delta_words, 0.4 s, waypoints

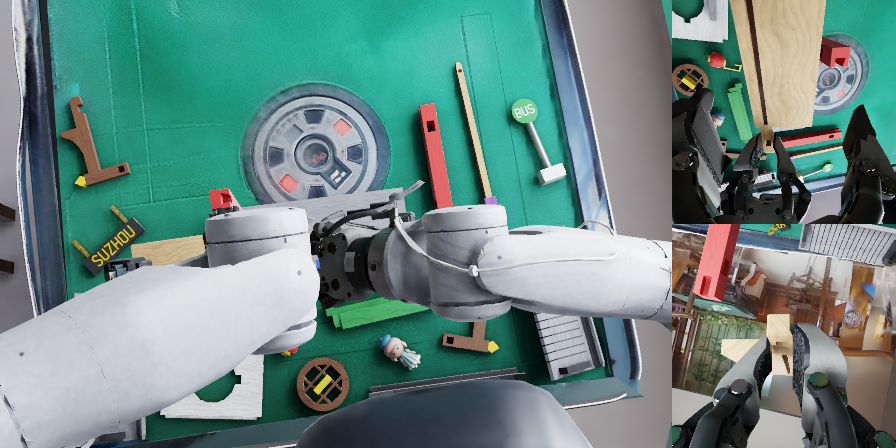R -52 851 100, -71 70 7, 11 21 -97, 14. L -120 782 98, -27 95 17, -12 -21 97, 83. Camera 1147, 0 98 17, 100 0 0

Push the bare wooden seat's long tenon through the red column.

R right 0 tipaway 0 close 14 L left 15 down 48 away 6 tipaway 1 close 2
